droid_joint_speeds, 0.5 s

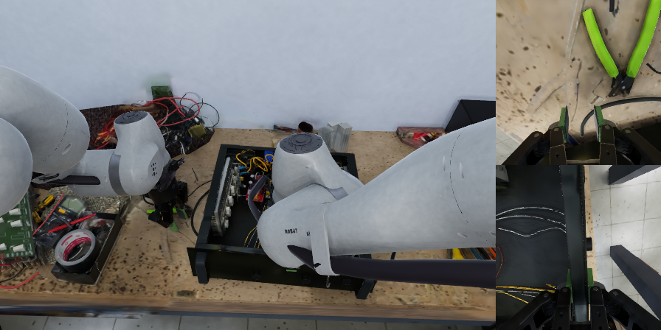R joints 31 1 6 -143 2 139 131, 351 -60 115, -9 -4 -100, -99 8 8, 18. L joints 10 18 -17 -133 -5 147 -68, 497 239 44, -8 -13 -99, 92 -40 -2, 38. Camera -25 8 833, 68 5 -73, 5 -100 -2

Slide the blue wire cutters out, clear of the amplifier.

[0.00, 0.00, 0.00, 0.00, 0.00, 0.00, 0.00, 1.00, -0.11, -0.14, -0.05, -0.25, -0.02, 0.15, -0.18, 0.57]
